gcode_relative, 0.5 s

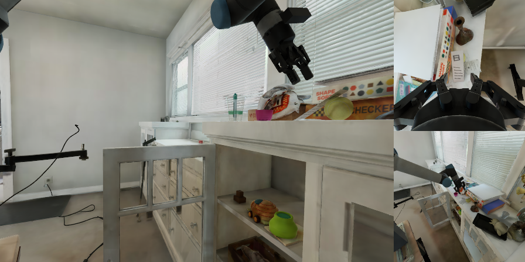R 752 -207 123, 23 -40 -89, -95 11 -30, 61. Camera 186 -443 -11, 63 78 -4, 78 -63 1

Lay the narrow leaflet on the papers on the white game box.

G91 G1 X7.6 Y-12.5 Z-30.7 A0.0 B0.0 C0.0 S61.0
